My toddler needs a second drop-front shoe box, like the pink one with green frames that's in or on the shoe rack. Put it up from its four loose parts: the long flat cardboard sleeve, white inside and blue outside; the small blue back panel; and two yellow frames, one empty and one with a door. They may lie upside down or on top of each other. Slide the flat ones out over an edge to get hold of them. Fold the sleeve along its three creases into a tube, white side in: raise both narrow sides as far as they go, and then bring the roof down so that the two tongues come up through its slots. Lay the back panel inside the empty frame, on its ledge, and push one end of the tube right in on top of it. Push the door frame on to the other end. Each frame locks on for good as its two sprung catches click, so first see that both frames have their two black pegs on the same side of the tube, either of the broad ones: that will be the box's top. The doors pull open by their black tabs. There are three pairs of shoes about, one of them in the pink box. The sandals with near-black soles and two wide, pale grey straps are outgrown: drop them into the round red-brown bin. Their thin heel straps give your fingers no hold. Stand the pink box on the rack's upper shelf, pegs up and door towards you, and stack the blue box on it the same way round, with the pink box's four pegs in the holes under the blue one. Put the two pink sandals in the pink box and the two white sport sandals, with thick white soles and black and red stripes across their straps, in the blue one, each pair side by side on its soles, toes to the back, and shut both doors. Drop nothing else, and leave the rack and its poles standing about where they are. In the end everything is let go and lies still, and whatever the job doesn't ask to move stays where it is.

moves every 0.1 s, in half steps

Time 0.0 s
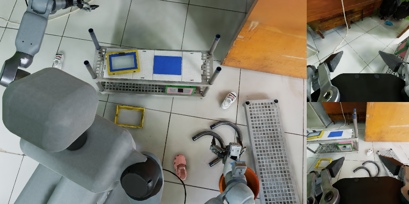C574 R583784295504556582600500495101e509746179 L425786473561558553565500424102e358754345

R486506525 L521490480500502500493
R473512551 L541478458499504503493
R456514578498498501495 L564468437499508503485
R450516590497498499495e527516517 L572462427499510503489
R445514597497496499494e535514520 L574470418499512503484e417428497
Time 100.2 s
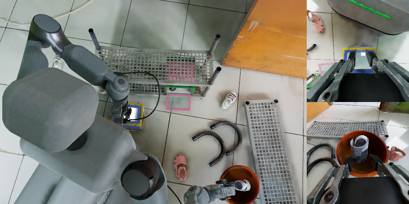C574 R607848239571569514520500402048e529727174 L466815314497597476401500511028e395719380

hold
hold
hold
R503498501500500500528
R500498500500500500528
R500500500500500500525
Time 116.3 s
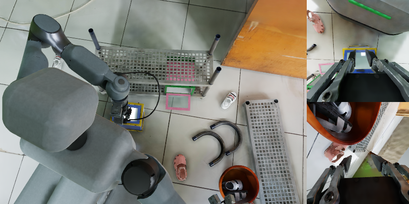C574 R628842211579561508546432557061e556709186 L466815314497597476401500511028e395719380

R526514438429440506508
R527514440429438506508
R525514446433438506510
R525514448436438507505
R519516456440434507507
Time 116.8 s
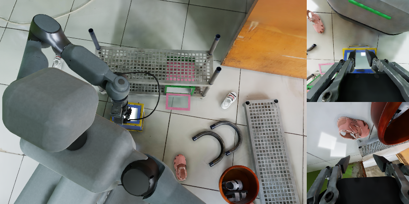C574 R632846199569572512500484599072e568703199 L466815314497597476401500511028e395719380

R514516463446432509505
R502518474456432510507
R497520486464430510505
R491522491468430512506
R487522493472432515500
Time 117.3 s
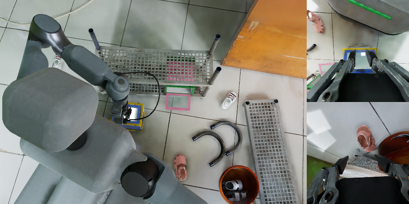C574 R629853195548585522439514578081e569705201 L466815314497597476401500511028e395719380

R488520499474430514506
R487522498474430514505
R492520498477442512506
R497514499482452509500
R498510501488466507500
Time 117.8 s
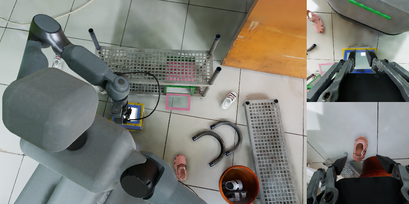C574 R625858195523594523406516531088e568708201 L466815314497597476401500511028e395719380

R500506500491476505500
R499504503495488503500
hold
Re494500492
Re494500492
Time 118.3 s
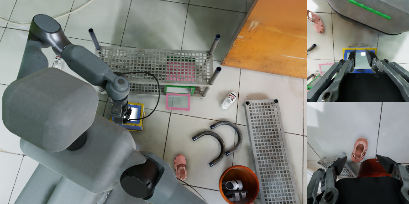C574 R625859195520596521404515523089e568709200 L466815314497597476401500511028e395719380

hold
hold
hold
hold
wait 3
R505508504503510501500
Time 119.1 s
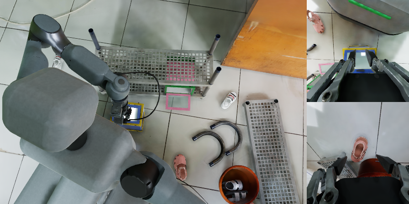C574 R624860195520596522404515524089e567710200 L466815314497597476401500511028e395719380

R507518510505520502500
R513528516510530502500
R518532517510534502500
R520536516510530502500
R523536517509526500500
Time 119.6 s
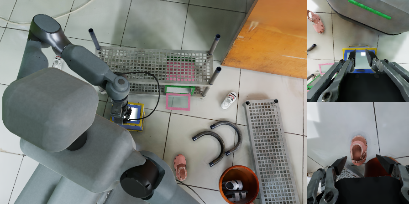C574 R626868198523595523413509548089e563720198 L466815314497597476401500511028e395719380

R524536515506520499500
R524536515504512500500
R522534511502506499500
R522532507
R518526504
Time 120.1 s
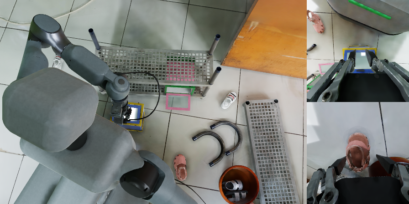C574 R629877202524594524416507554089e559734201 L466815314497597476401500511028e395719380

R515522503
R513514500
R510510502
R509504500499500498460
R504500500499500498460
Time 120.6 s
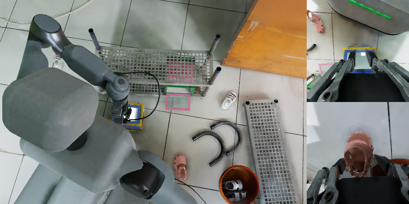C574 R631880202525594523417508555071e557740204 L466815314497597476401500511028e395719380

R502500499500500500460
R502500499500500500460
R504500498500500500460
R502498499500500500460
hold
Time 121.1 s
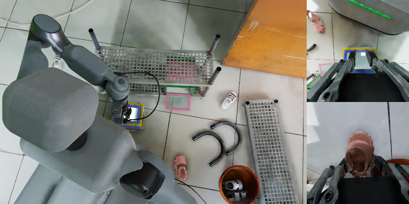C574 R631880202524594524417508555062e557740204 L466815314497597476401500511028e395719380

hold
hold
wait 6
R497492490
R492484481
R478476464496494502490
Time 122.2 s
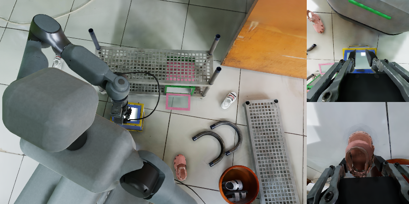C574 R630878199524594523417508554062e558736202 L466815314497597476401500511028e395719380

R462476454495488503490
R441478450495482503490
R425482449496478505490
R407482466497472506490
R399480481497466504490
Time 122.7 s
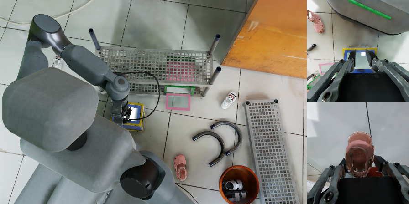C574 R616871189519595524408509537062e560723195 L466815314497597476401500511028e395719380

R386478507504462503490
R374480522506460503490
R377478545508462502490
R386476563513466502490
R403472590517476502490e516460509
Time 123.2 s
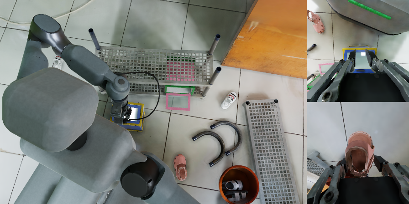C574 R590865199511593535401509506062e565709197 L466815314497597476401500511028e395719380

R417472603517484502490e515464510
R436470622519490501490
R444470629519492501490
R448472632519494501490
R451474633517496502490
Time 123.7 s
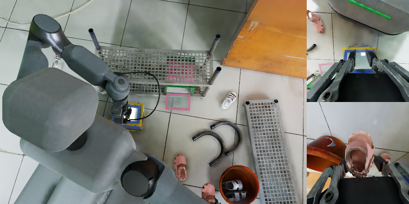C574 R576858228508587549400510499062e569703201 L466815314497597476401500511028e395719380

R454478635514498501490
R457480641512498501490
R455482642510500502490
R458482642508500502490e491510487
R458484642507500501490e483524477
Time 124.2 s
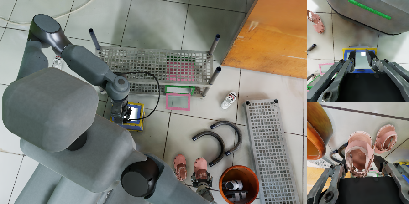C574 R567854260508584554400510499062e569704202 L466815314497597476401500511028e395719380

R460486642507502501490
R461486643505502502490
R467486647505502502490
R468488644
R469492641503502501490
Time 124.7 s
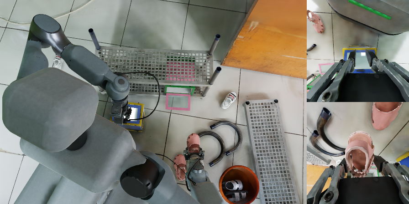C574 R559853292508583555400509501062e562719197 L466815314497597476401500511028e395719380

R470496636500502500490
R471500633500502500490
R476504626498502501490
R480508620496502500490
R482512616494502501490
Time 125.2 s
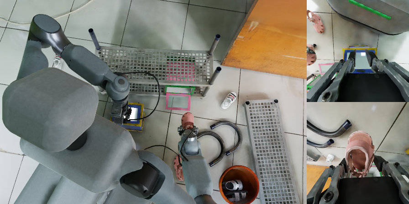C574 R552856322509586550400509502062e555745206 L466815314497597476401500511028e395719380

R482512614494504501490
R488512597495502498490
R490510583496502500490e504538580
R496510556e516516564
R498504544497500499490
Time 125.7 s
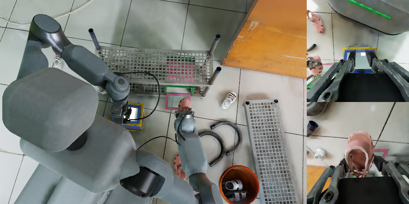C574 R549858342509588546400508504062e553758224 L466815314497597476401500511028e395719380

R497504520
R498500510
hold
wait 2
R500506521497500499490
R500510538
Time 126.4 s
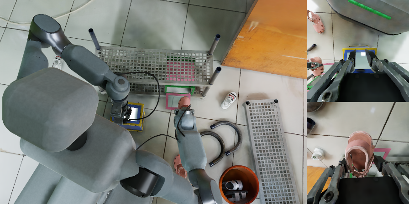C574 R548859346509589544400508504062e553760229 L466815314497597476401500511028e395719380

R502510560496500500490e512510569
R506514562493500499490e517504584
R511512567492498498490
R506516562493500499490
R508516553493500499490
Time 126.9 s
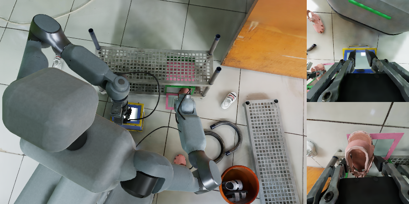C574 R548863361509592539400508503062e554762247 L466815314497597476401500511028e395719380

R508516545491500500490e522480579
R511514533493500499490e520478564
R510510527495500498490
R505510513
R499506512
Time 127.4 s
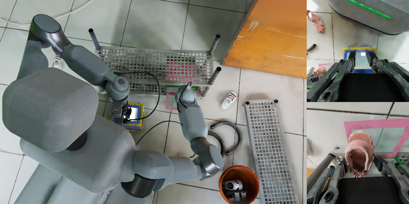C574 R550866367509594534400508503062e556759259 L466815314497597476401500511028e395719380

R500502504498500501517e515482519
R499502503500500500517e515482515
R503502501499498498515
R501502497499500498505
hold
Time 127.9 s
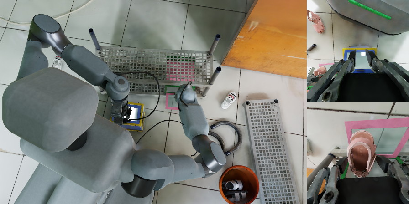C574 R550866367509594534400509503077e558757261 L466815314497597476401500511028e395719380

hold
R496500502
hold
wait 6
R499500480504500503500
R498500462507500505500
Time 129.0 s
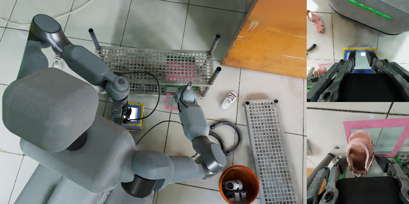C574 R550866366508593536400507503077e559757259 L466815314497597476401500511028e395719380

R498500442508500507500e536468444
R494498438510500510500e540460443
R497498436513498507492
R495500435516500505492
R491502437520500503477
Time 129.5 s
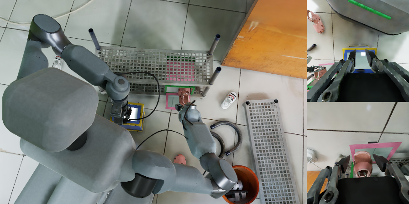C574 R550865352503588548400501505068e566750243 L466815314497597476401500511028e395719380

R493502440522498502481
R495504457519498501474
R497504472515500499483
R497504499509500500483
R499504512504500500491
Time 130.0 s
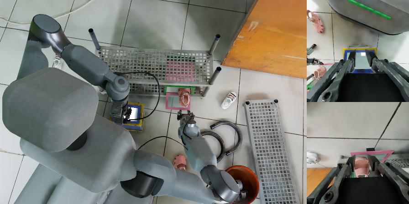C574 R549866345502581559400499505036e566747234 L466815314497597476401500511028e395719380

R503502528504500500491
R504500534504500500495
R508498541
R508498545
R508496550
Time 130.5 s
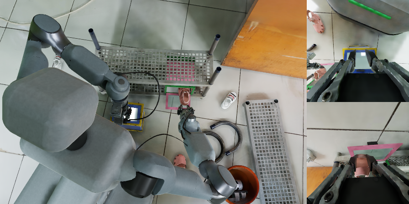C574 R549866354502579561400499505029e564751239 L466815314497597476401500511028e395719380

R508496550
R510496549
R508496548
R509496547
R508498545
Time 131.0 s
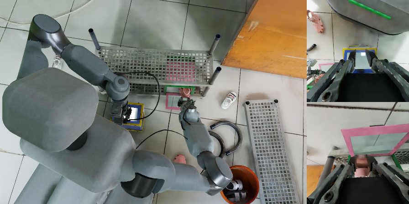C574 R550866366502579561400499504029e562754247 L466815314497597476401500511028e395719380

R509498543504500498500
R509498538
R507500530504500498500
R507498526
R505500518
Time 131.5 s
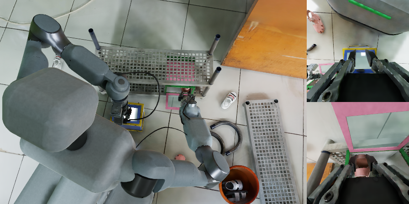C574 R551865374502578563400499505029e561756252 L466815314497597476401500511028e395719380

R505498513502500499500
R504500507
hold
hold
hold
hold
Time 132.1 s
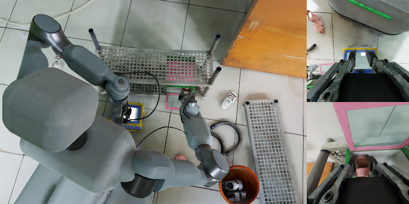C574 R552866375502577563400499505029e560756253 L466815314497597476401500511028e395719380

hold
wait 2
R497494481
R496488463
R498482433
R498476420498500501500
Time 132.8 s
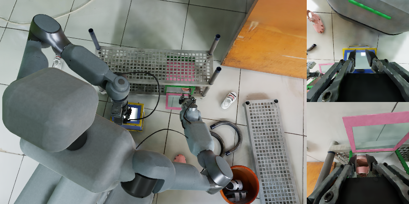C574 R552863366503577563400500505029e563752246 L466815314497597476401500511028e395719380

R500472402494500501510
R498468399495498503510
R499468392494498501516
R498472386492498502510
R491480380490496503514
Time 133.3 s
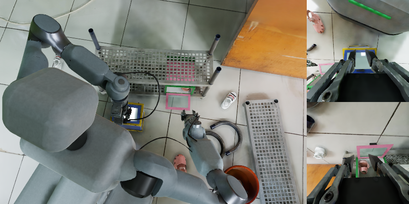C574 R554856339502581559400500504047e570738228 L466815314497597476401500511028e395719380

R489486377489496501510
R482496369489494501514
R480500368489492501509
R481508363489492501513e503438451
R479508364489492501509e500442457
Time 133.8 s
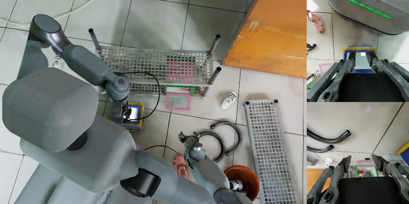C574 R551855307499586552400500498066e573721215 L466815314497597476401500511028e395719380

R480508361487494500513
R484506364487494500509
R481508363488492502512
R482510360488492502508
R482512364488494499511
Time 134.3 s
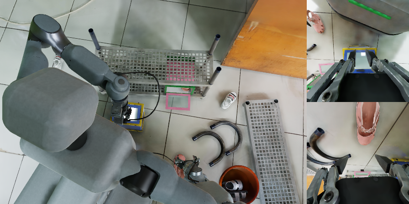C574 R548857274496590543400500491083e574708210 L466815314497597476401500511028e395719380

R483512366490494498507
R485514395494496501505
R492518418
R496514450
R494512460
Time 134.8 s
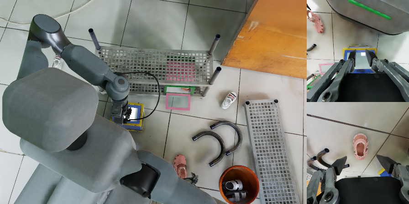C574 R545860254495591541401499489089e574705209 L466815314497597476401500511028e395719380

R499506480
R501502488
hold
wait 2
R498516505
R497532515497502499500
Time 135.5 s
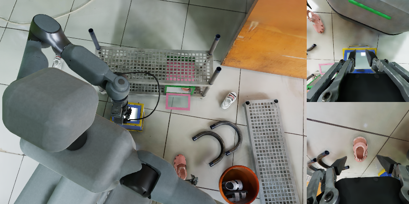C574 R544863253495592540401499489089e573708209 L466815314497597476401500511028e395719380

R497544529
R502548533502504499500
R504548529
R504546525
R505542522
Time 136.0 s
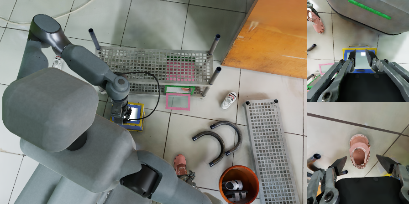C574 R543874259496592540400499491089e570720209 L466815314497597476401500511028e395719380

R504538520
R503530514
R505522513
R505516509
R502512508
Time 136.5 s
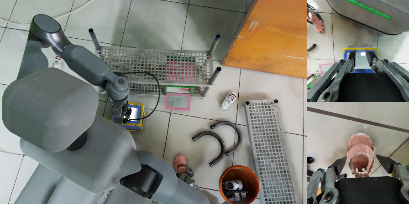C574 R544880262496592540400499491089e569726210 L466815314497597476401500511028e395719380

R503506505500502500460
R502502504500502500460
R502502504500500500460
R502502504500500500460
R502500504500500500460
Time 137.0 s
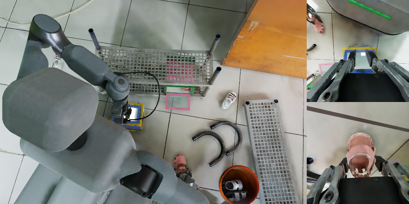C574 R544881262496592540400499492061e568726210 L466815314497597476401500511028e395719380

R502500504500500500460
hold
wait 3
R502486504
R501470506
R494456528504502500490
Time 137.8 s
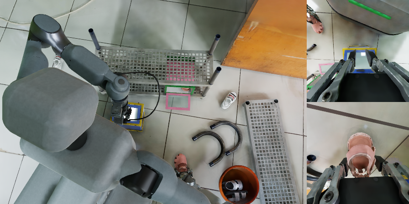C574 R544877264496592540400500492061e569724210 L466815314497597476401500511028e395719380

R483448550509502500490
R475446577514502501490
R474446591516504500490
R477450601516504500490
R474456604514504501490
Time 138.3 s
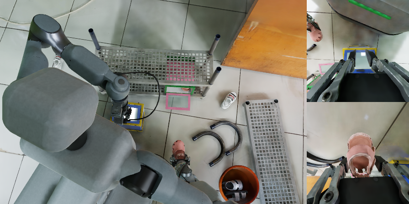C574 R540865283498586550400501495061e570722211 L466815314497597476401500511028e395719380

R478464607510504502490
R477470610508504502490
R483478613505504502490
R484486610503504501490e483556516
R486488614e480564522
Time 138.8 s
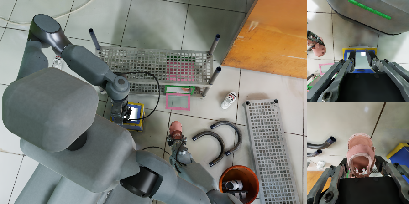C574 R535860310499585553400500498061e568732215 L466815314497597476401500511028e395719380

R489492610500506500490
R493496610500506500490
R492494613500504500490
R496496595
R498496581502504499490
